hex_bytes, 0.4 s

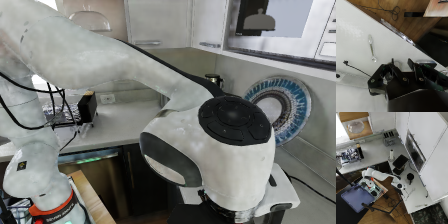R 138 406 222, 21 96 21, -68 -1 73, 54. Camera 601, -1 44 90, 100 2 0

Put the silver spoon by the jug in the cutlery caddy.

8CB5B186180075D83162F
